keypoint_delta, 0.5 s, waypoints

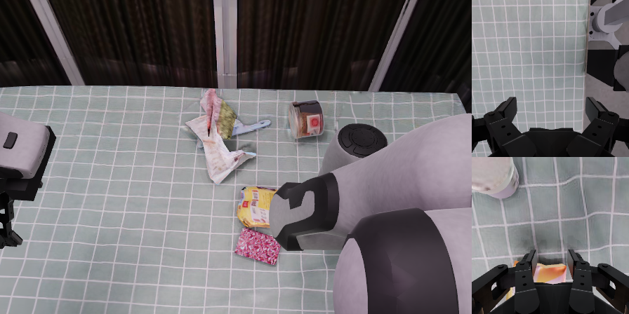R 184 857 337, 1 100 0, -11 0 -99, 40. L -308 597 256, -1 100 -5, -7 -5 -100, 85. Camera 887, 0 86 50, 100 0 0

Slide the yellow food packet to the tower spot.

R435506554485500504508499495
